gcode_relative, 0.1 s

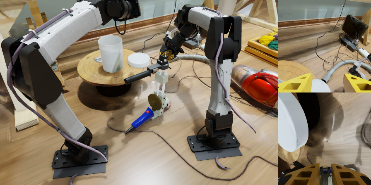R 381 -127 182, -2 60 -80, -5 -80 -60, 12. L 361 34 415, 91 -29 -29, -21 -94 27, 35. Camera -339 86 615, 74 -10 -67, -13 -99 0

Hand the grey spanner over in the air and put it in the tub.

T1 G91 G1 X5.9 Y6.6 Z9.5 A2.4 B2.0 C-3.0 S7.1
T2 G91 G1 X0.4 Y-0.2 Z-0.1 A0.0 B0.0 C0.0 S34.3
